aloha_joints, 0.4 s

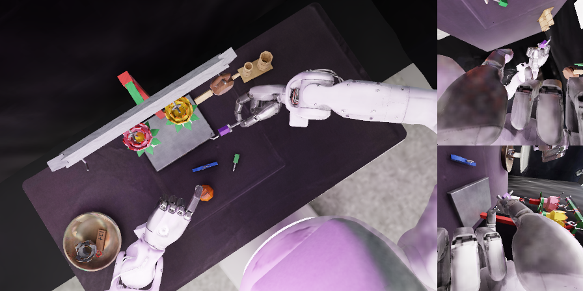R joints 101 -59 -25 99 -21 3 -15, 452 -107 187, -19 88 -44, -71 19 68, 11, tips -46 -84 192, -44 -103 192, -27 -77 97, -7 -80 91, 11 -88 81. L joints 60 -73 9 111 -120 -41 24, 361 109 220, 29 -69 -66, 45 -51 73, 34, tips -50 74 194, -49 118 195, -27 77 97, -6 80 92, 12 87 83. Camera 379 24 1045, 6 -5 -100, -58 -81 0
[1.047, -1.280, 0.156, 1.940, -2.100, -0.722, 0.414, 0.35, -0.050, 0.074, 0.194, -0.049, 0.118, 0.195, -0.027, 0.077, 0.097, -0.006, 0.080, 0.092, 0.012, 0.087, 0.083, 1.769, -1.034, -0.440, 1.736, -0.359, 0.051, -0.263, 0.11, -0.046, -0.084, 0.192, -0.044, -0.103, 0.192, -0.027, -0.077, 0.097, -0.007, -0.080, 0.091, 0.011, -0.088, 0.081]

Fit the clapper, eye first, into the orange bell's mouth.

[1.047, -1.280, 0.156, 1.940, -2.100, -0.722, 0.414, 0.34, -0.050, 0.074, 0.194, -0.050, 0.118, 0.195, -0.027, 0.077, 0.097, -0.006, 0.080, 0.092, 0.012, 0.087, 0.083, 1.727, -1.024, -0.419, 1.757, -0.185, 0.026, -0.297, 0.00, -0.046, -0.084, 0.192, -0.044, -0.103, 0.192, -0.027, -0.077, 0.097, -0.007, -0.080, 0.091, 0.011, -0.088, 0.081]
